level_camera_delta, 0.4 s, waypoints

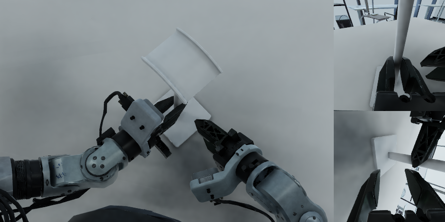R 64 635 149, -56 54 63, -35 -84 41, 39. L 21 615 193, 73 17 66, 67 -1 -74, 10. Camera 691, 0 96 28, 100 0 0

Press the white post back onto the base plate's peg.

R500500500500500500501 L500510500498500502490
